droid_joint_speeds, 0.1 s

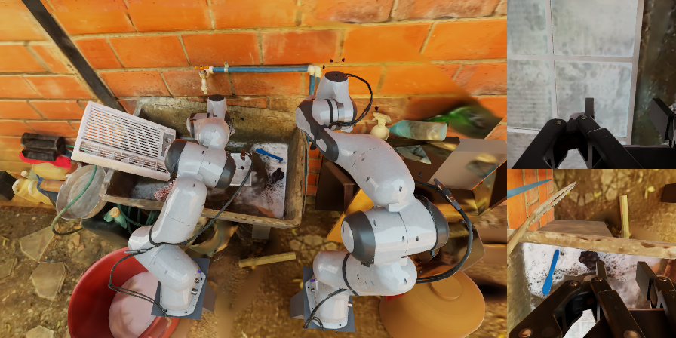R joints -7 -9 19 -119 3 110 -83, 495 -196 338, -1 0 -100, -100 -4 1, 38. L joints -33 42 30 -99 -24 126 94, 626 230 43, -13 2 -99, 99 5 -13, 62. Camera -181 21 1240, 51 2 -86, 7 -100 2

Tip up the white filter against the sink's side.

[0.00, 0.00, 0.00, 0.00, 0.00, 0.00, 0.00, 0.58, 0.00, 0.05, -0.01, 0.00, -0.01, 0.04, -0.01, 0.30]
